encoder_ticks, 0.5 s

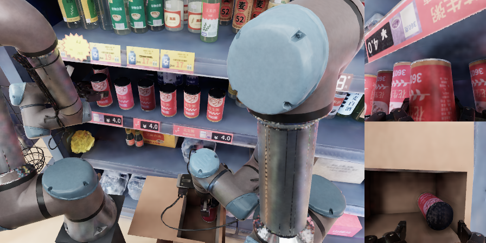R joints 137 -75 161 -182 -103 141, 128 -60 -412, 23 -10 -97, 97 -7 24, 77. L joints 113 -61 134 -207 -151 43, 481 392 -212, 64 -69 -34, 73 69 -1, 66. Camera -328 -6 373, 74 6 -67, 8 -100 0
3604,1200,3876,-19,873,3656,77,3329,1358,3574,-304,329,2542,66

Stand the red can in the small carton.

3586,1033,3834,197,888,3645,88,3339,1312,3625,-211,288,2652,25
